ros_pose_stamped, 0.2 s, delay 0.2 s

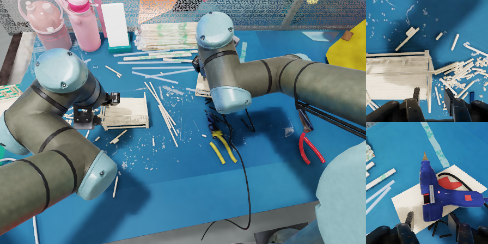R 526 -256 86, 24 -25 -94, -73 -69 0, 54. L 492 95 88, 34 -4 -94, 14 99 0, 39. Camera 90 -11 745, 42 -16 -89, -19 -98 9
right_pose: {position: {x: 0.5261, y: -0.2560, z: 0.0863}, orientation: {x: 0.904, y: -0.390, z: 0.161, w: 0.071}}
right_gripper: {position: 0.0541}
left_pose: {position: {x: 0.4924, y: 0.0946, z: 0.0880}, orientation: {x: 0.067, y: 0.983, z: -0.010, w: 0.173}}
left_gripper: {position: 0.0394}

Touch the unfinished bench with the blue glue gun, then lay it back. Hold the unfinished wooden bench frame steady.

right_pose: {position: {x: 0.5250, y: -0.2584, z: 0.0773}, orientation: {x: 0.904, y: -0.389, z: 0.160, w: 0.070}}
right_gripper: {position: 0.0539}
left_pose: {position: {x: 0.4971, y: 0.0913, z: 0.0812}, orientation: {x: 0.070, y: 0.982, z: -0.011, w: 0.173}}
left_gripper: {position: 0.0399}
